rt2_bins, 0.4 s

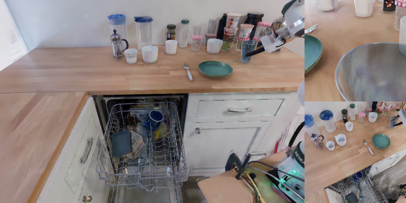R 629 -306 63, 51 62 -59, 77 -63 -1, 72. Camera -136 579 470, 76 -26 -60, -34 -94 -2

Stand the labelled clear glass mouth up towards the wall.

0 129 128 120 135 123 127 0
